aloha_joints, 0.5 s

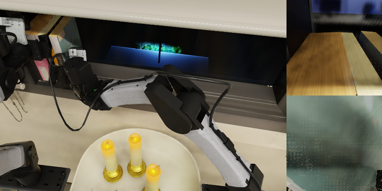R joints 66 138 103 24 21 29, 330 286 169, 70 69 -18, 59 -70 -41, 94. L joints 14 51 33 13 17 1, 344 342 286, 99 -6 -10, -6 -100 1, 80. Camera -217 -57 683, 66 8 -75, 12 -99 0
[0.242, 0.892, 0.571, 0.221, 0.291, 0.016, 0.85, 1.152, 2.404, 1.797, 0.418, 0.358, 0.507, 1.00]

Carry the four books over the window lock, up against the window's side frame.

[0.266, 0.908, 0.530, 0.268, 0.367, 0.040, 0.50, 1.152, 2.468, 1.837, 0.393, 0.341, 0.534, 1.00]
